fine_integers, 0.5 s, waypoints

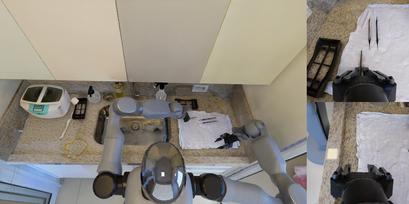R 294 -408 58, -1 44 -90, 100 2 0, 45. L 512 -254 24, 25 -51 -82, -96 -25 -13, 8. Camera -113 41 1183, 55 -1 -83, 1 -100 2
29417,-40770,5821,-19468,-19829,-4578,4501,51198,-25434,2446,21617,-17454,7840,772

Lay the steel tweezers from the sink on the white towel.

29498,-40731,5830,-19553,-19833,-4701,4540,51311,-25529,1618,21657,-17434,7843,2058
